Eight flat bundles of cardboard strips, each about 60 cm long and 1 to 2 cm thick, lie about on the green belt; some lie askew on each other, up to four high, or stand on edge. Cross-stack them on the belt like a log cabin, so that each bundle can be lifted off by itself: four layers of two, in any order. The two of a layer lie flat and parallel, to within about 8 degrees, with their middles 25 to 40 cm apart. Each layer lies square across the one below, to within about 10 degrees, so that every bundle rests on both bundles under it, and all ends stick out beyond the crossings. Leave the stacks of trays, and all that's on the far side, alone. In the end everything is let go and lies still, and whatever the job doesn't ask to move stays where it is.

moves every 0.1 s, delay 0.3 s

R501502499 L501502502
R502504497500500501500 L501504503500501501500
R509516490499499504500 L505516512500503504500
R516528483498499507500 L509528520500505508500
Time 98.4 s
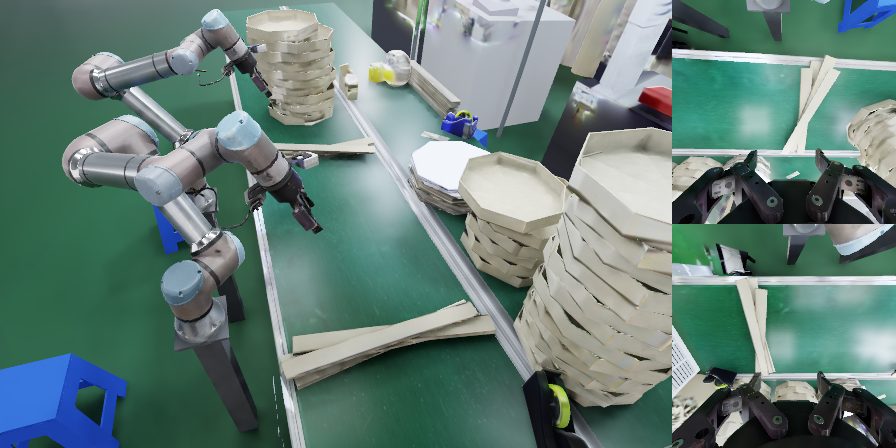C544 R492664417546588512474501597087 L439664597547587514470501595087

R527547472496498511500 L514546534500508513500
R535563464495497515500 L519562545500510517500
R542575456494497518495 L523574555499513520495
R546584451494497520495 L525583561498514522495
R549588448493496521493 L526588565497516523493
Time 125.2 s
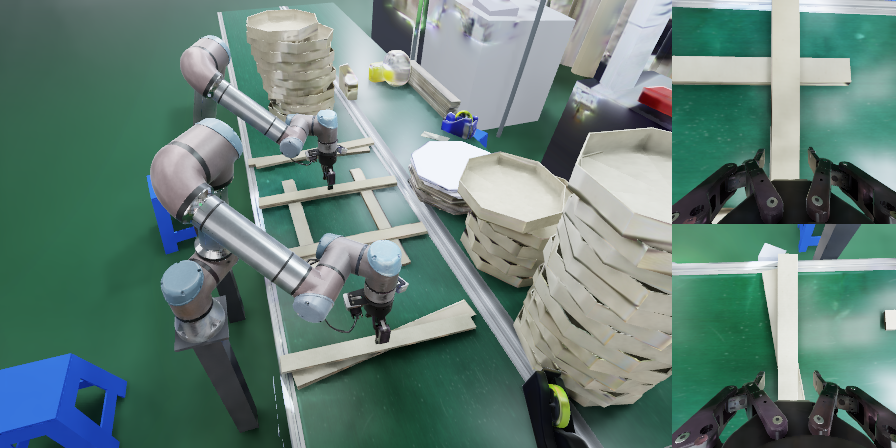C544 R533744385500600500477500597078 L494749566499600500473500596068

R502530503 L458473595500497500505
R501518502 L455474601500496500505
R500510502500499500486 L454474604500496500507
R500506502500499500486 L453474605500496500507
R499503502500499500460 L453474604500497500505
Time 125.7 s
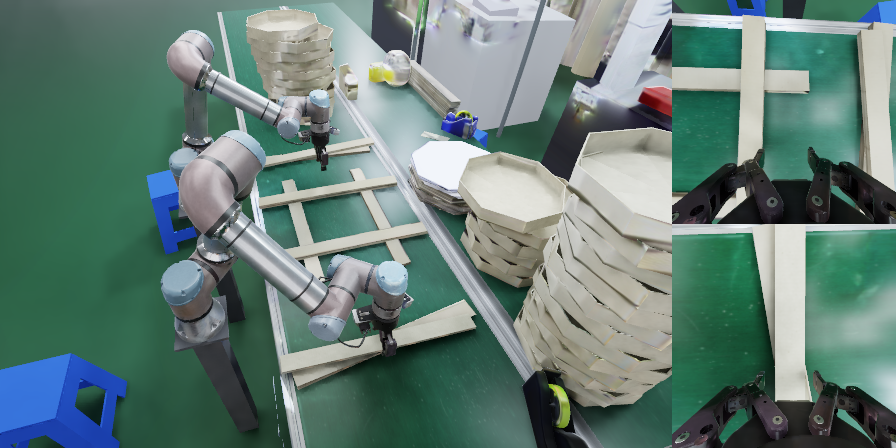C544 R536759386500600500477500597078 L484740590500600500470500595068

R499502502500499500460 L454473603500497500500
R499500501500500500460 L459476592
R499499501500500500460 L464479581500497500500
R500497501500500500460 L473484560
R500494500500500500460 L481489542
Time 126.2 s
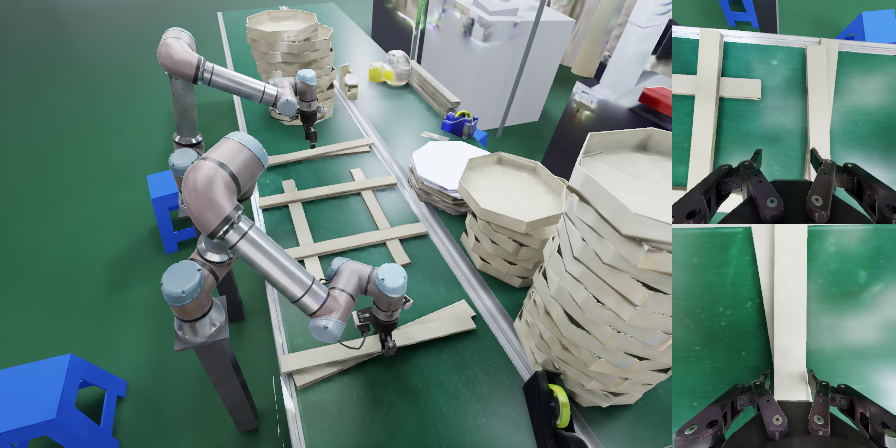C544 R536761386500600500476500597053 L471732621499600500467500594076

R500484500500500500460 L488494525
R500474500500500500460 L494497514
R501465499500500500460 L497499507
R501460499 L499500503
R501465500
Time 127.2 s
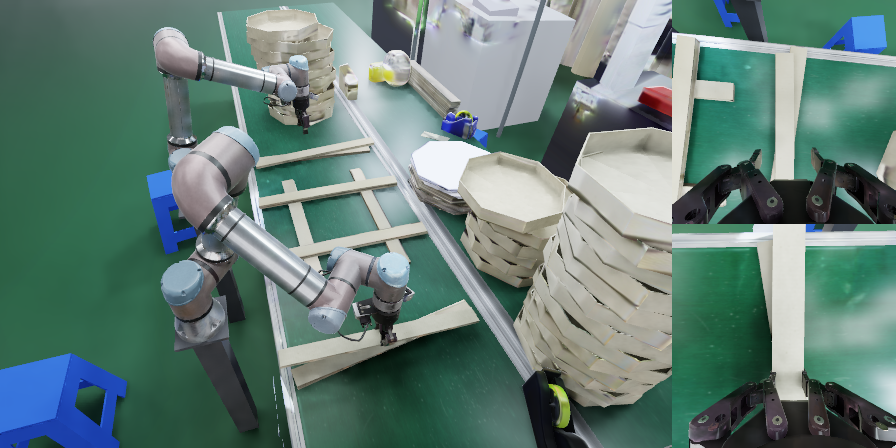C544 R536750387499600500476500597041 L464728636500600500465500594077

R501497499
R500498499
hold
hold
hold
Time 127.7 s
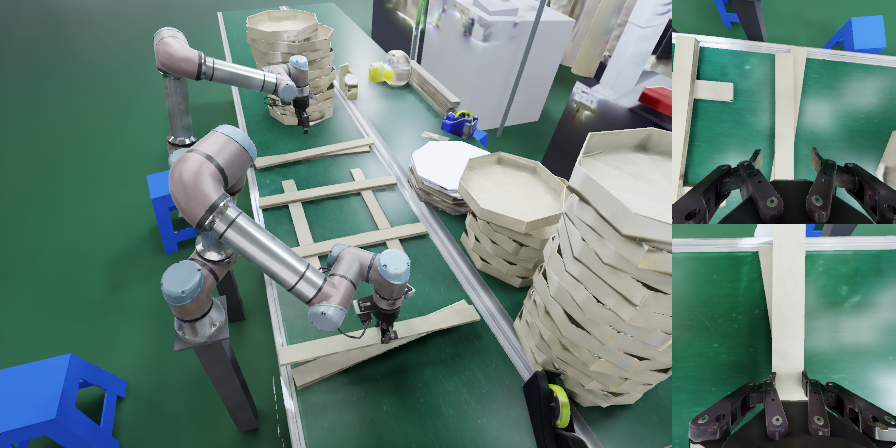C544 R536748386500600500476500597041 L464728636500600500465500594077

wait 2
R500501503500501500490 L503503501
R500501506 L506506502
R501501522500507500490 L519523508
R502501538500511500490 L532539513
R502501563500518500490 L540561516
R503500583500524500490 L544579517
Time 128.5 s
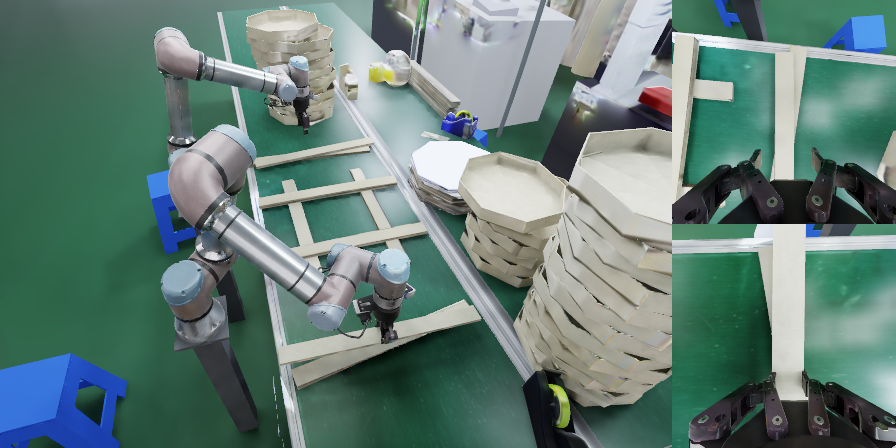C544 R536748387500600500477500597041 L465729637499600500465500594077

R503500600501528500490 L535582513
R504500610501531500490 L525580509
R504500616501533500490 L515563505
R504500619501534500490 L507547502
R503501620500534501490 L503530501
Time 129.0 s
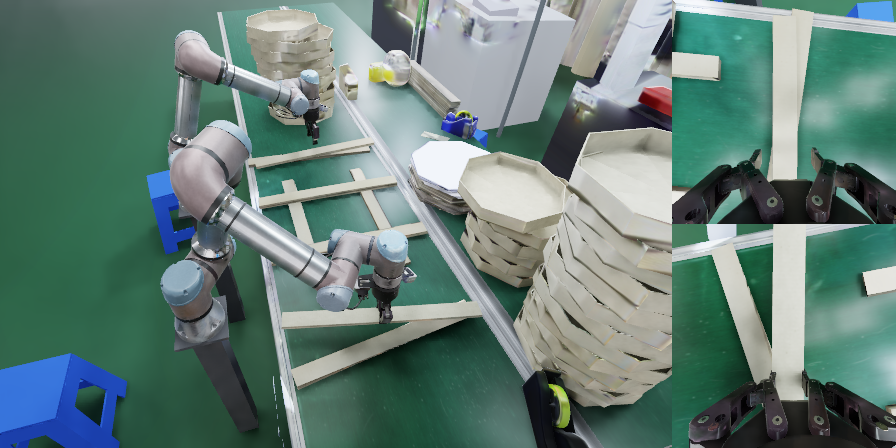C544 R537748409500600500499500600041 L476749641500600500465500594077

R503500621500534501490 L501517500
R503500621500534501490 L501509500500500500487
R503500621500534501490 L500505500500500500487
R503501622501535500490 L500502500500500500460
R503501622501535500490 L500501500500500500460
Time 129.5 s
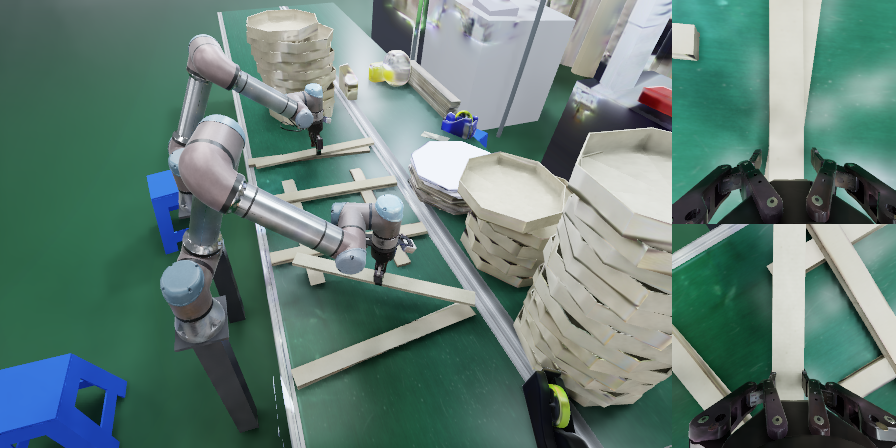C544 R539748444500600500534500594041 L478761642500600500465500594077

R503501622501535500490 L500500500500500500460
R503501622501534501490 L500499500500500500460
R503501622500534501490 L500496500500500500460
R502501622500534501490 L500494500500500500460
R502501621500534501490 L500483500500500500460
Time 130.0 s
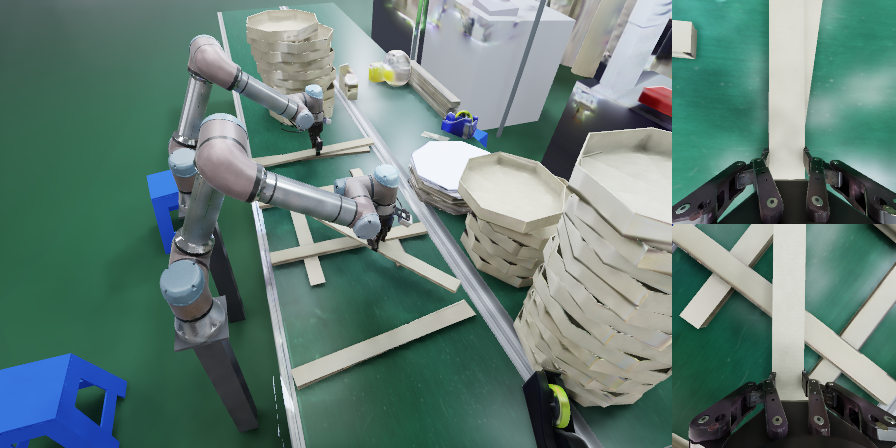C544 R541748480500600501566499575041 L478761642500600500465500594043

R502501621500534501490 L500473500500500500460
R502506612500532501490 L501464500500500499460
R501511604500530501490 L501458501
R500520581500523501490 L501463501
R499528562500517501490 L501470501
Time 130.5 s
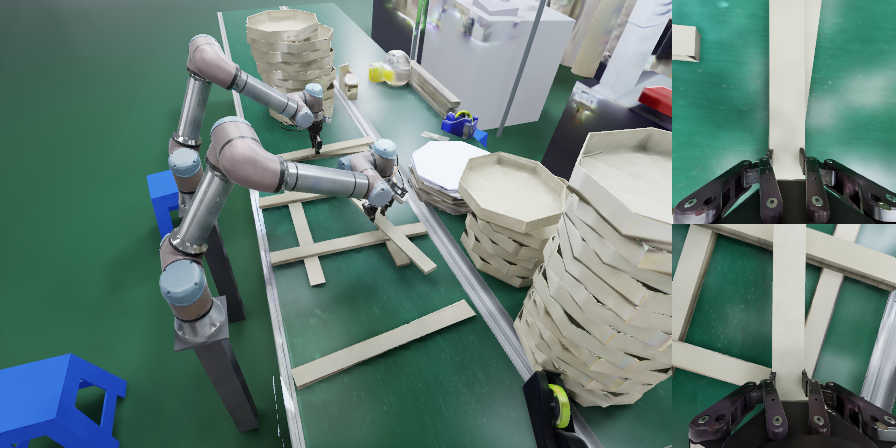C544 R542748516500600501588500548041 L478758642499600500465500594041

R499527540500511500490 L501479501
R499524524500506500490 L501487501
R499517513500503500490 L501491501
R499511507 L501494501
R499507504500501500527 L501495501
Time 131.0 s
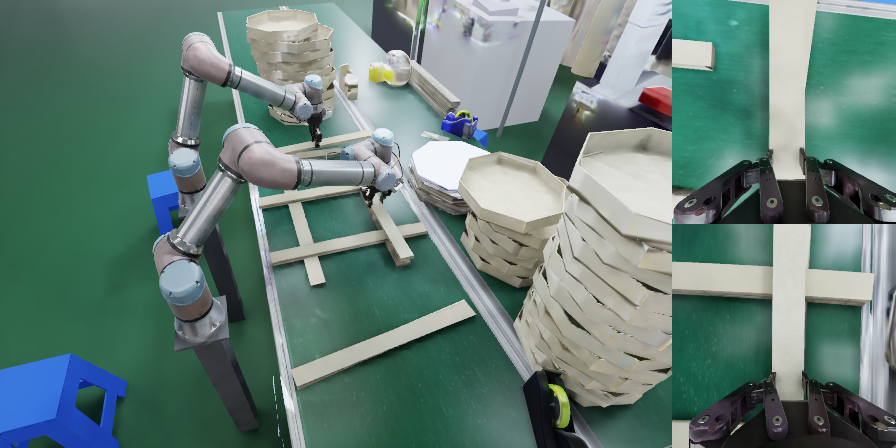C544 R543754536499600501596500529041 L478750642500600500465500594041

R499504503500500500527 L501496500
R500503502500500500527 L500497500
R500502501500500500527 L500498500
R500501501500500500524
R500500500500500500510
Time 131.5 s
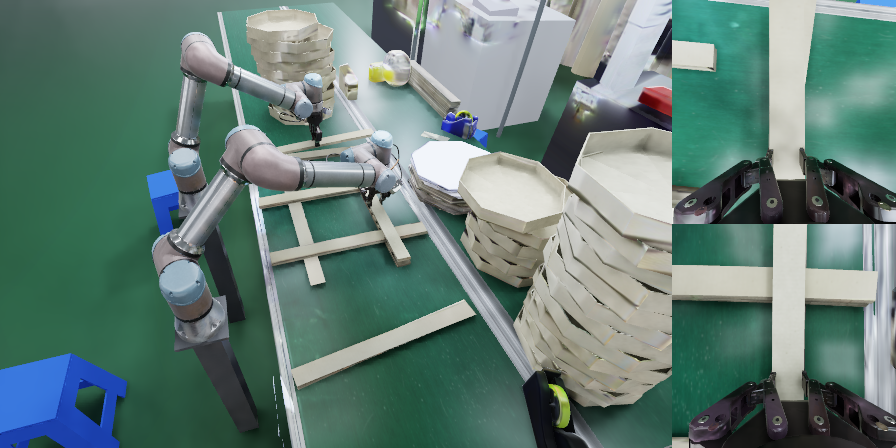C544 R543757537500600502596500527043 L478749642500600500465500594041

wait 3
R500495500 L500500497
R500491500 L499499495500498500490
R500475499 L498495479500493500490
R500460499 L498491464500488500490
R499453491500497500500 L496490440501480500490
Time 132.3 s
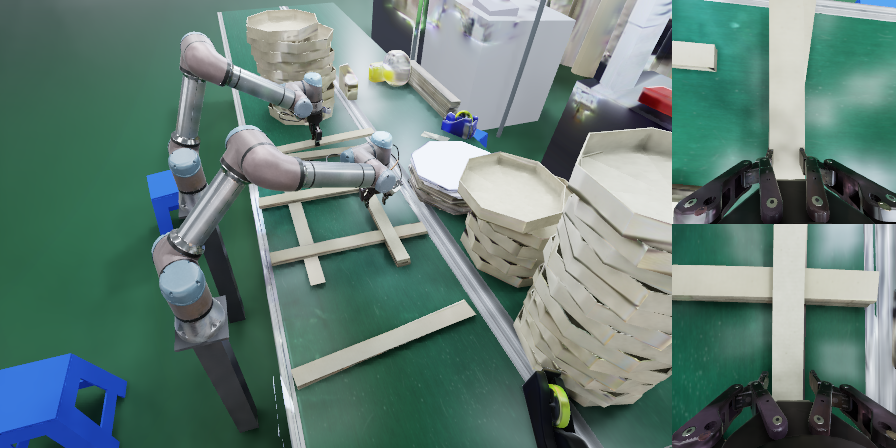C544 R543757537499600501596500527068 L478748642500600500465500594040

R499451482500494500500 L494490420501473500490
R497460460500487500500 L493493404501467500490
R496470440500481500500 L492496394501464500490
R493480418500474500500 L491498388500462500490
R491486402500470499500 L490499386500461500490
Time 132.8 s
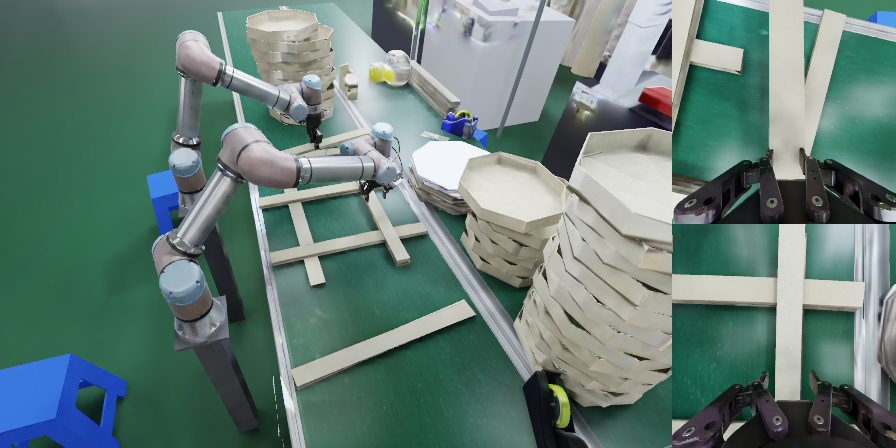C544 R542746535499600501595500531068 L477746626500600500448500586040

R490488391500466499500 L490500384500460500490
R489490385500464499500 L490500383500460500490
R488491382500463499500 L490500383500460500490
R488491381500463500500 L490500383501460500490
R488492381500463500504 L489500383501460500490
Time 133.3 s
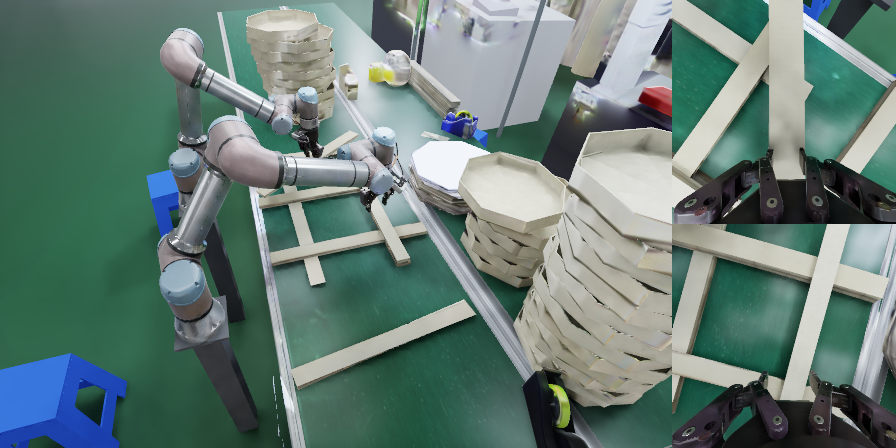C544 R540740508499600501582500557068 L474745592500600501419500558040

R488492381500463500500 L489500383501460500490
R488492381500462499505 L489500383501460500490
R488492381500462499505 L489500383501460500490
R488491381500462499500 L490502386500461500490
R488491381500462500500 L490504390500462500490
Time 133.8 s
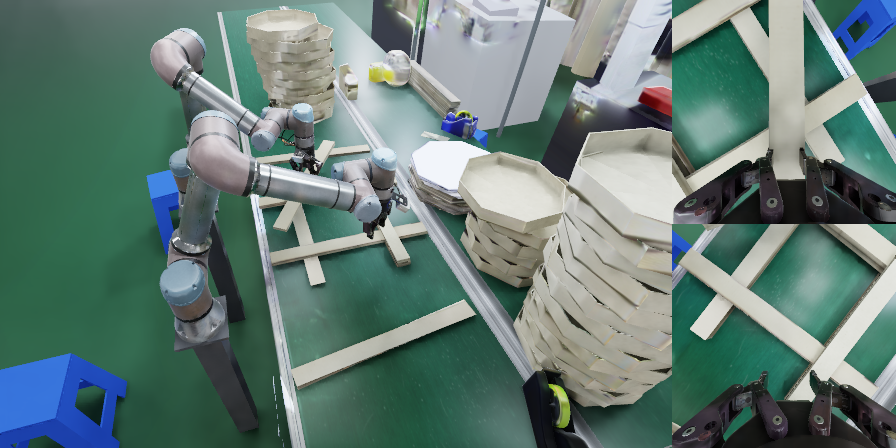C544 R537738473499600501554500584071 L472745557500600501402499520040

R488491381500462500500 L491514407500468500490
R488492381500462500500 L493523421500474500490
R487492381499463500500 L495531445501482500490
R487492381499463500500 L497536464501488500490
R487492382499463500500 L498533480501493500490
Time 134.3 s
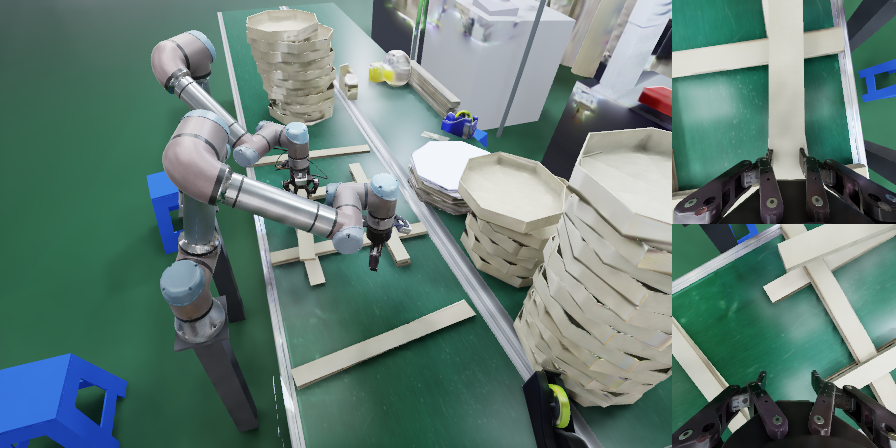C544 R534735437499600501517499599073 L469747525499600501402500482041

R487492383500463500500 L499527490500497500490
R488493396500467500505 L499519495
R489494408500471500505 L499512498
R491495432500479500505 L499508499500500500528
R494496452500485500505 L499505499500500500528
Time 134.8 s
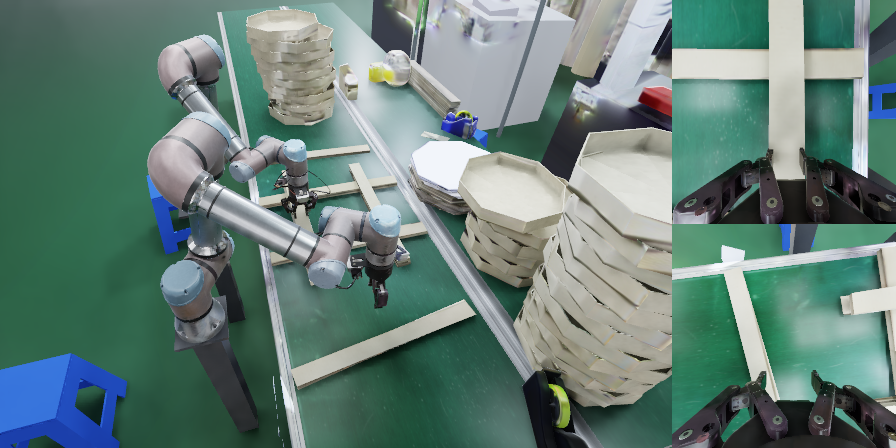C544 R531733402500600500479500598073 L468755516500600502404500473040

R496497471500491500500 L499503500501500500528
R498498484500495500500 L500502500501500500528
R499498492 L500501500501499500525
R499499496 L500500500500499500510
R499499498
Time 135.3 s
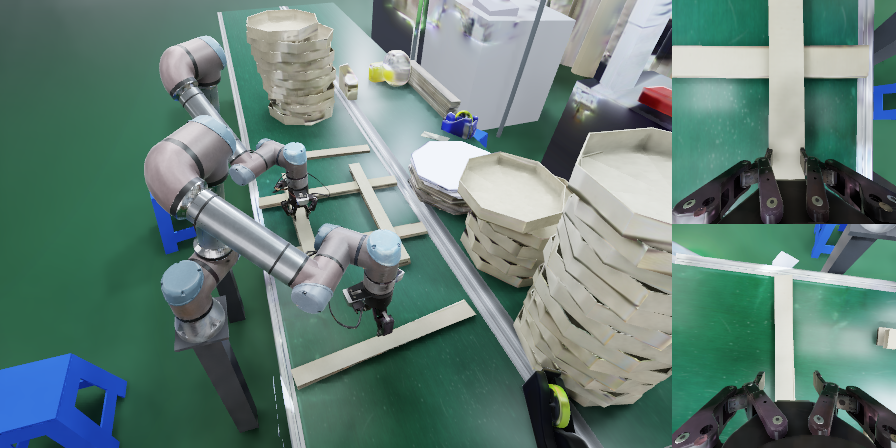C544 R529732385500600500461500592078 L468757516500600501404500473058

hold
hold
hold
hold
hold
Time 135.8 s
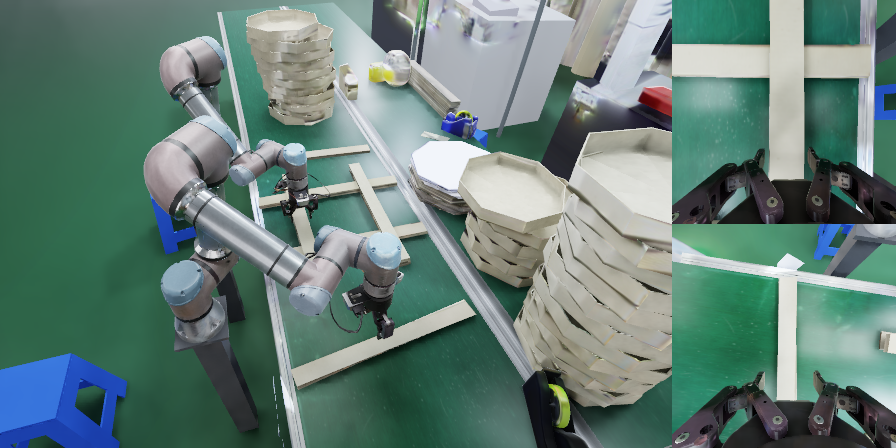C544 R529731384500600500460500592078 L468757516500600502404500472068

hold
R504504502 L500496500
R507507504 L500492500
R520525509 L500477500
R533541513 L501462500
R540563516 L500455508500504500500
R544580517 L499452515500507500500
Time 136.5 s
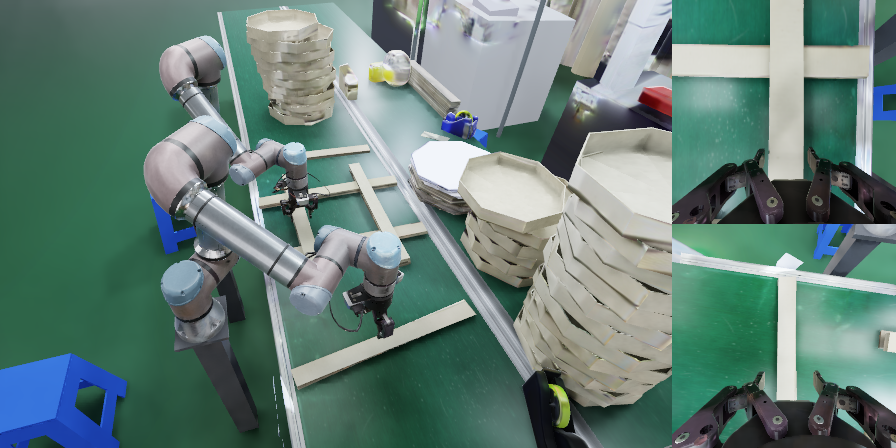C544 R530732384499600500460500592078 L468756516500600501404500472068

R535583514 L496461536500515500500
R525582510 L494470554500522501500
R515564506 L491479576500530501500
R507548504 L489485592500536501500
R503531502 L487488604500540501500
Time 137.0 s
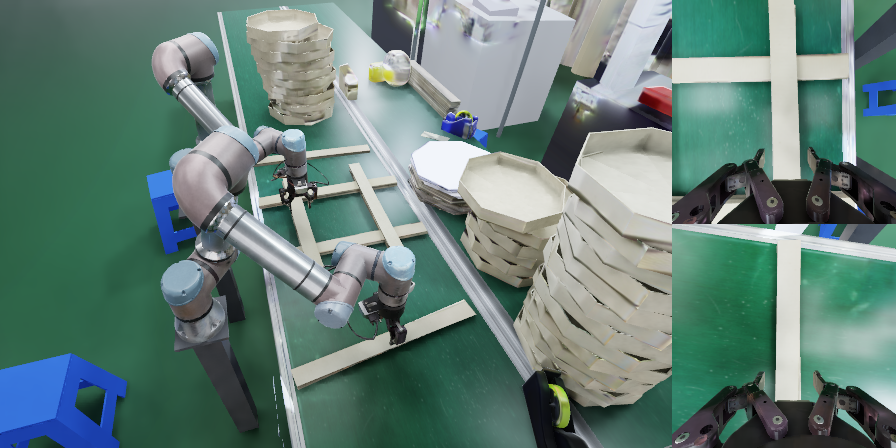C544 R541752389500600500460500592078 L468743521500600501402500480068

R501519501 L486490610500543500500
R500511500500500500486 L486490613500544500505
R500507500500500500486 L485491614500545500505
R499504500500500500460 L485491615500545500506
R499503500500500500460 L485491616500545501506
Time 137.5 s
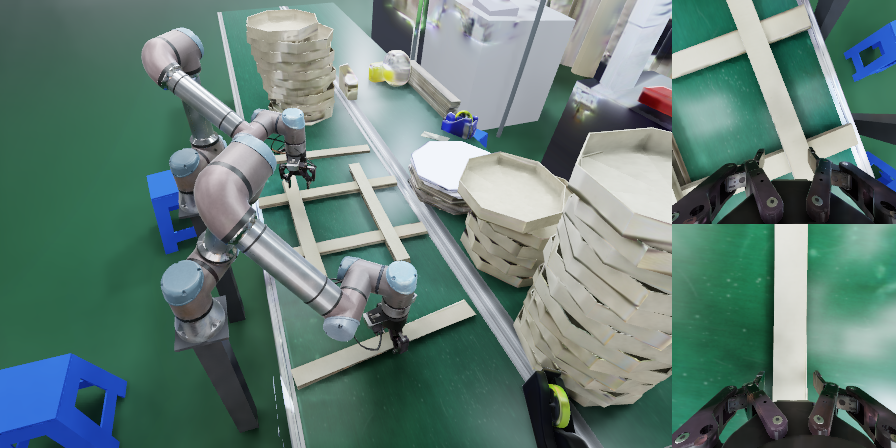C544 R543763390500600500460500592078 L465739551499600501402499519068

R499501500500500500460 L485490616500545501500
R500500500500500500460 L485489616500545500500
R500498500500500500460 L485490616500546500500
R498493500500500500460 L485491616499546500500
R497481501500500500460 L485491615499545500500
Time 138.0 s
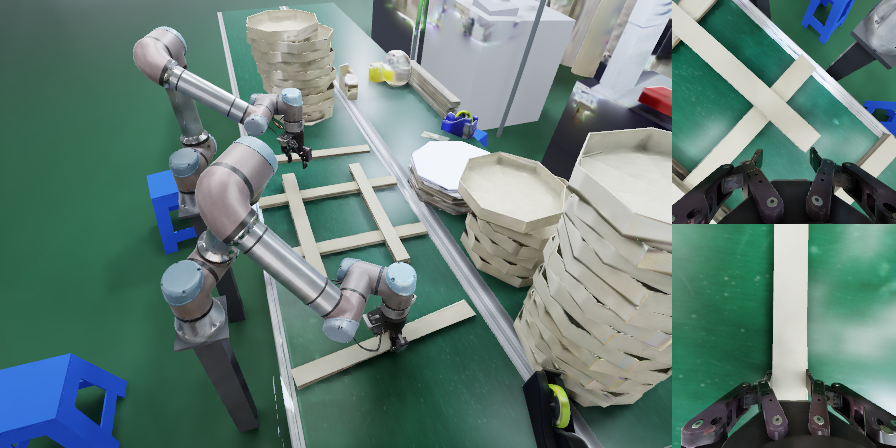C544 R543764390500600500460500592045 L461736585500600501421499561074

R498471500500500500460 L486491613500544501500
R499458500 L487492600500539501500
R500447500 L489494588500534500500
R501446499 L491496566500525500500
R501447499 L494498546500518500500
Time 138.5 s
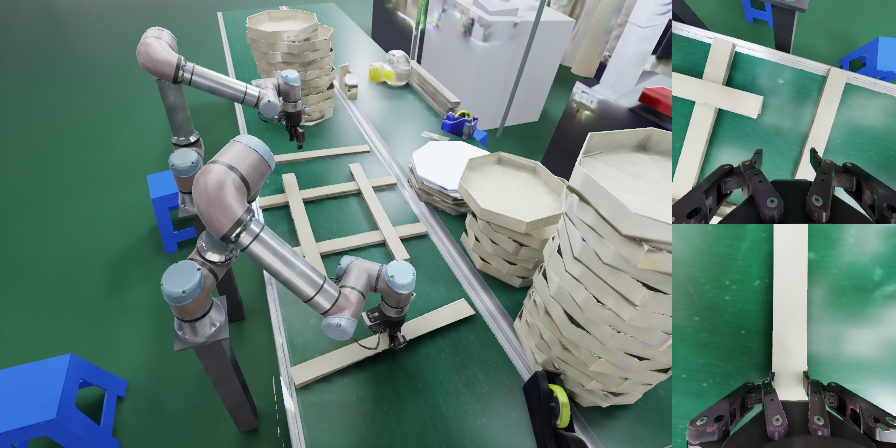C544 R542760390499600500460500592045 L457733619500600500457500590074

R501458499 L496499528500511500500
R501468499 L498500515500506501500
R500479500 L499501508500503501500
R500487500 L500501504
R500492500 L500501502
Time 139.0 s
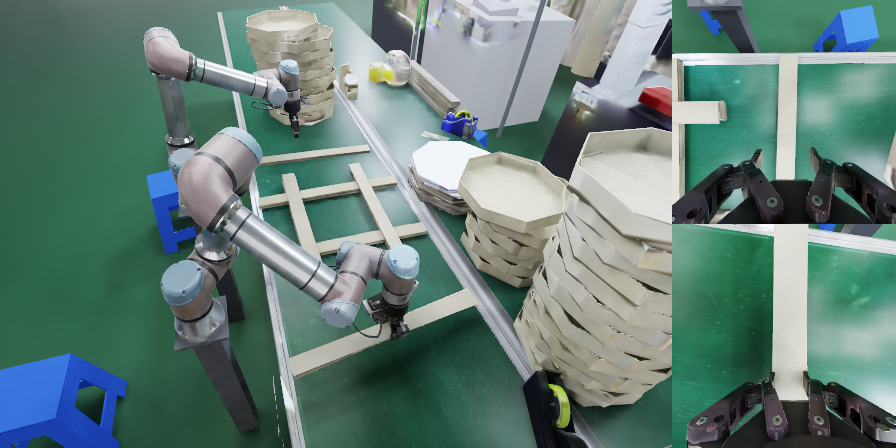C544 R542747390499600500460500592045 L455731635500600500477500597074

R501494499
R501495499
R501496499
R501498499
hold
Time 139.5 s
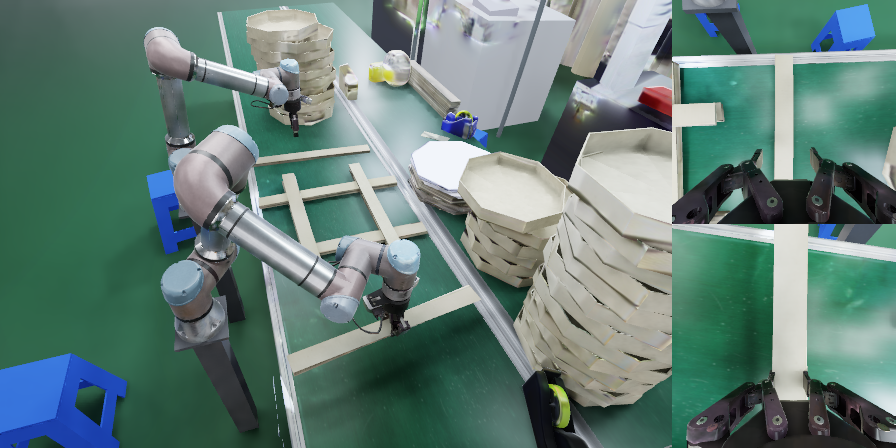C544 R542744390500600500460500592045 L454731636500600500479500598074

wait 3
R499501503 L504503500
R498501506 L507507501
R494501522500501500490 L522524504
R490501537 L535539507
R483500561500503500490 L543561508
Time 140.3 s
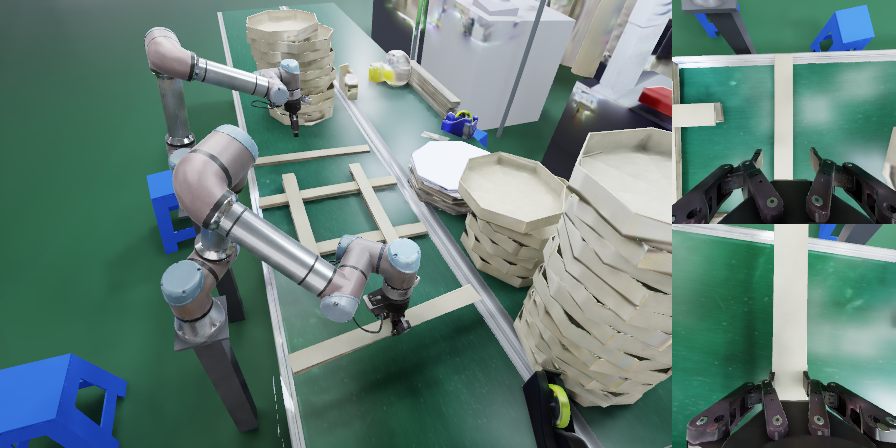C544 R542743390500600500460500592045 L455732636499600500479500598074

R478500580500503500490 L546579509
R474500596500504500490 L537582507
R471501606500504500490 L526581505
R469501612501504500490 L516563503
R468501615501504500490 L507548501
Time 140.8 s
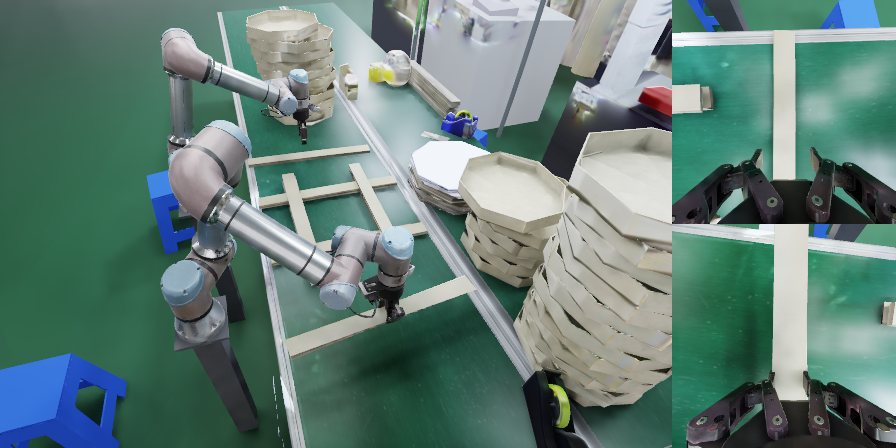C544 R538743405500600500463500593045 L466748638499600500479500598074

R467501616501504500490 L503530500
R467501617500504500490 L501518500
R467501617500504500490 L500510499500500499490
R467501617500504500490 L500506499500500499490
R467501615500504501490 L499503499500500500460
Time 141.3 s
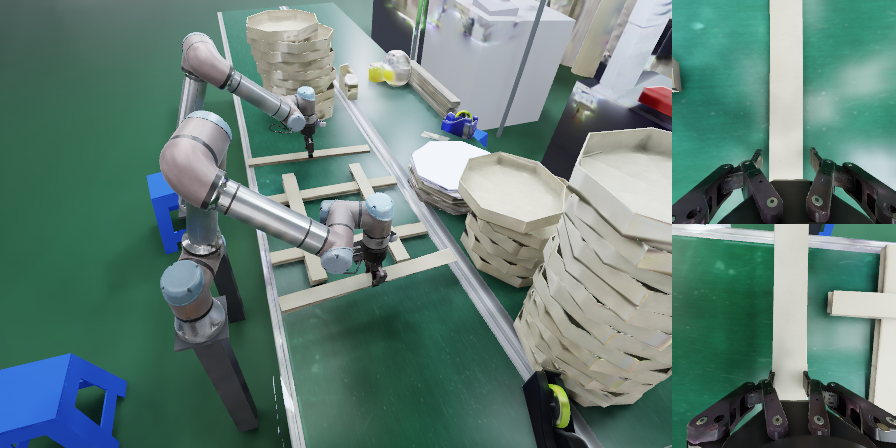C544 R530743439500600500467500594045 L470763639500600500479500598074

R468502613500504501490 L499502499500500500460
R471511599500504501490 L499500500500500500460
R475519586500503501490 L500499500500500500460
R481528562 L500497500500500500460
R487535543 L497492499500500500460
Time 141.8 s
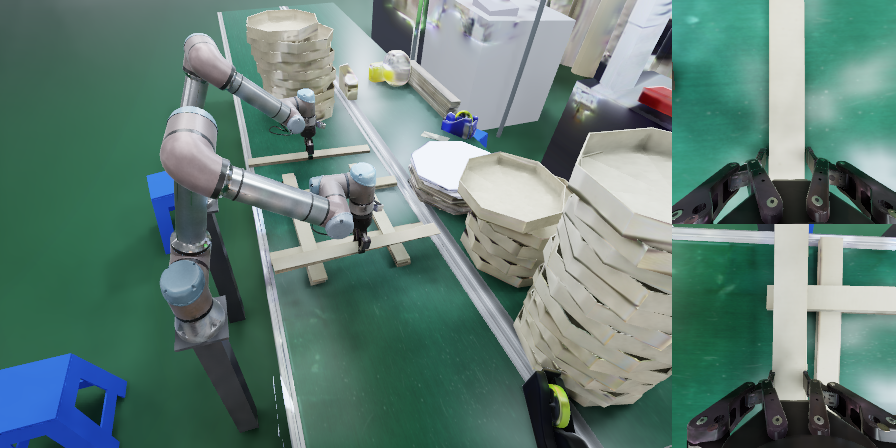C544 R521743473500600500471500596045 L469765639500600500479500598052

R492532526 L497480499500500500460
R495527515 L498470499500500500460
R496519507 L499456500500500500460
R497513504 L500446500
R498508502500500500523 L501445501
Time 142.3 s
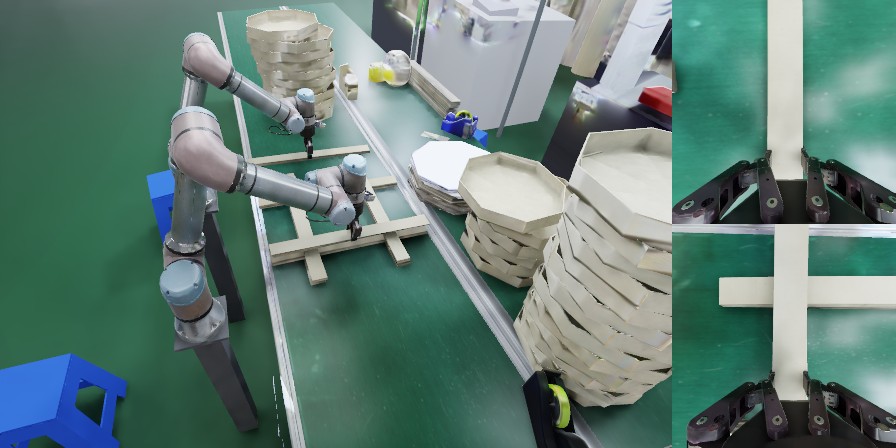C544 R517751488500600500472500596045 L469763639500600500479500598045

R498506501500500500523 L501446501
R498504501500500500523 L501457501
R498503501500500500523 L501467500
R498502501500500500522 L500478500
R499502500500500500507 L500486500
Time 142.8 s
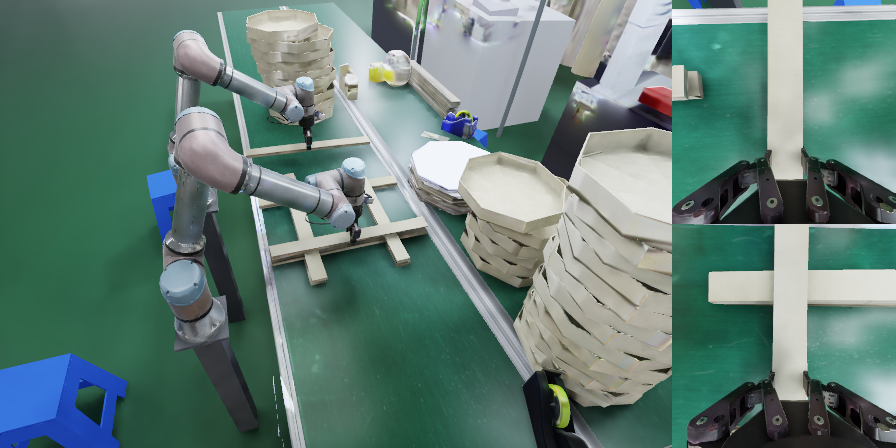C544 R517754489500600500472500596046 L469748639499600500479500598045

L500491500
L501494501
L501496501
L501497501
L501498501
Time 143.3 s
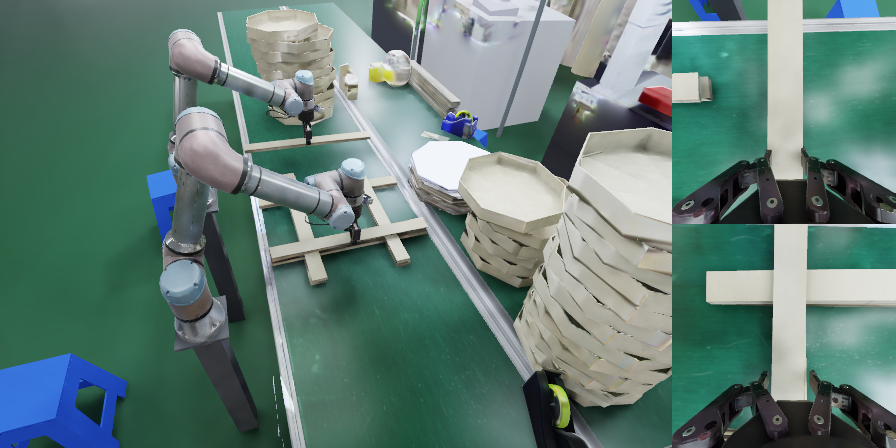C544 R516755489500600500472500596068 L468744639499600500479500598045

hold
hold
hold
hold
hold
